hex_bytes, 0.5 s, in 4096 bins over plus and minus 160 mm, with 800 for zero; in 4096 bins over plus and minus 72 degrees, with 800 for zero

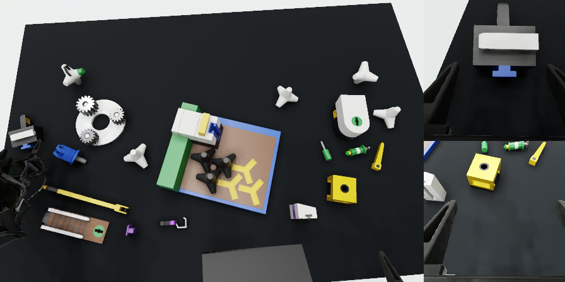R 373 530 -56, -10 43 90, 99 -1 11, 94. L -487 637 184, -26 49 83, 96 0 29, 83. Camera 677, 0 95 30, 100 0 0

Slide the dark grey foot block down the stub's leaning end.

8008008008008008000008148219C680380480120E
